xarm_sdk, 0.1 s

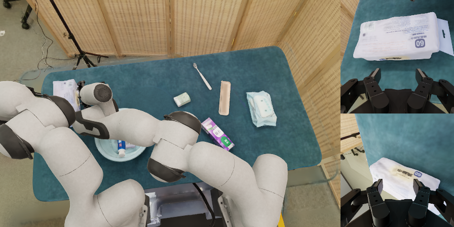R 540 439 111, 40 54 -74, -84 -11 -53, 59. L 533 646 97, 19 -49 -85, -98 -9 -17, 68. Camera -27 37 1142, 38 -2 -92, -10 -99 -2
right.set_servo_cartesian([540.0, 439.4, 111.0, -144.5, 24.2, -66.3])
right.set_gripper_position(591)
left.set_servo_cartesian([532.7, 646.1, 96.8, -168.7, -29.9, -90.4])
left.set_gripper_position(684)

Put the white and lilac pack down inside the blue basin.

right.set_servo_cartesian([548.8, 443.0, 108.1, -144.2, 25.0, -67.7])
left.set_servo_cartesian([532.7, 646.2, 96.8, -168.7, -29.9, -90.4])
